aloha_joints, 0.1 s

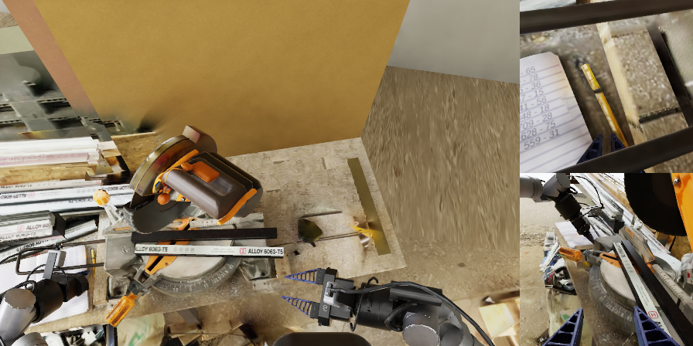R joints -13 -59 13 -141 -96 38 -131, 292 0 277, 25 95 -18, 96 -22 14, 43. L joints -18 55 25 -42 83 68 149, 406 575 18, 64 -23 -73, -14 -97 17, 9. Camera 67 56 1196, 50 0 -87, -1 -100 -1
[-0.315, 0.960, 0.430, -0.731, 1.442, 1.181, 2.602, 0.09, -0.234, -1.022, 0.221, -2.460, -1.667, 0.661, -2.292, 0.41]

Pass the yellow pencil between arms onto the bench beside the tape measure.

[-0.298, 0.952, 0.431, -0.773, 1.439, 1.179, 2.576, 0.09, -0.234, -1.022, 0.221, -2.460, -1.667, 0.661, -2.292, 0.40]
